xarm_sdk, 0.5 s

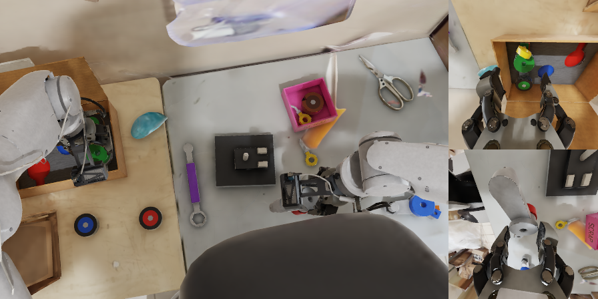R 269 -173 122, -8 37 -93, 98 -13 -14, 57. L 471 302 111, -11 -2 -99, -7 100 -2, 74. Camera 183 36 1088, 23 -4 -97, -16 -99 0
right.set_servo_cartesian([269.4, -172.8, 122.0, -171.5, -20.5, 79.5])
right.set_gripper_position(399)
left.set_servo_cartesian([470.5, 301.5, 110.8, -179.1, -6.6, -175.9])
left.set_gripper_position(522)

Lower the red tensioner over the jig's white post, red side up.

right.set_servo_cartesian([293.7, -148.5, 139.2, -168.7, -33.9, 77.8])
right.set_gripper_position(110)
left.set_servo_cartesian([454.5, 260.3, 125.2, -171.2, -10.6, -160.0])
left.set_gripper_position(608)
